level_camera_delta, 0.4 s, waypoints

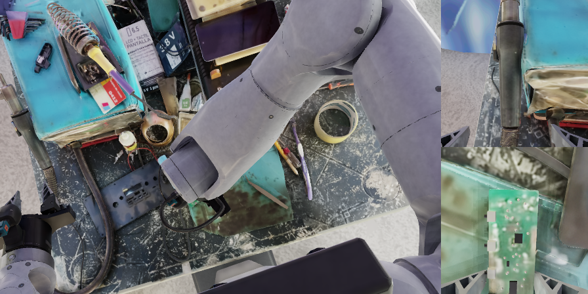R -30 887 118, 1 100 0, -60 0 80, 25. L -325 730 92, -29 58 76, 93 1 36, 46. Camera 908, 0 97 23, 100 0 0

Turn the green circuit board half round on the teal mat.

R507480494500481501489 L500500500500500500500
